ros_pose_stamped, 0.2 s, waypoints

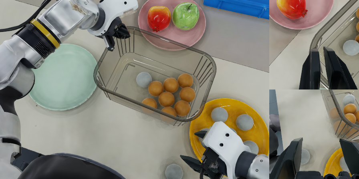R 199 -118 134, 17 76 -63, 96 -27 -7, 52. L 414 97 122, 38 -46 -80, -75 -66 1, 7. Camera 68 -43 695, 35 12 -93, 33 -94 0
right_pose: {position: {x: 0.1989, y: -0.1185, z: 0.1344}, orientation: {x: -0.730, y: -0.532, z: -0.323, w: 0.283}}
right_gripper: {position: 0.0516}
left_pose: {position: {x: 0.4140, y: 0.0970, z: 0.1217}, orientation: {x: 0.865, y: -0.392, z: 0.284, w: 0.135}}
left_gripper: {position: 0.0066}

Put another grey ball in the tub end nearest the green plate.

right_pose: {position: {x: 0.1849, y: -0.1225, z: 0.1155}, orientation: {x: -0.718, y: -0.547, z: -0.333, w: 0.272}}
right_gripper: {position: 0.0519}
left_pose: {position: {x: 0.4139, y: 0.0968, z: 0.1218}, orientation: {x: 0.865, y: -0.392, z: 0.283, w: 0.135}}
left_gripper: {position: 0.0000}
